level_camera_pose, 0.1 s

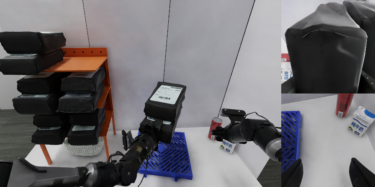R 346 431 455, 13 73 67, 98 -1 -18, 56. L 64 370 430, 55 2 84, 1 -100 1, 57. Camera 683, 0 45 89, 100 1 0
R587608364513573567598499482056 L516593358555502584501400501057

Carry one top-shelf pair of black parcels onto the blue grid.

R586608364513573567598499482055 L522604357549504587503400503016
